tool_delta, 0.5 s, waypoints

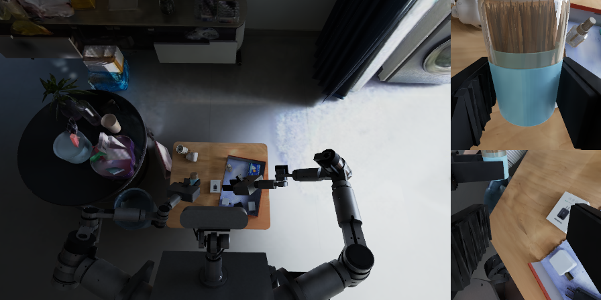R 36 1336 310, -77 62 13, 58 61 55, 58. L -145 1383 339, 35 72 60, 94 -25 -24, 41. Camera 1529, 1 94 35, 100 -1 0

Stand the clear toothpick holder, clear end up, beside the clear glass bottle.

R500500500500500500499 L483561514489503521459
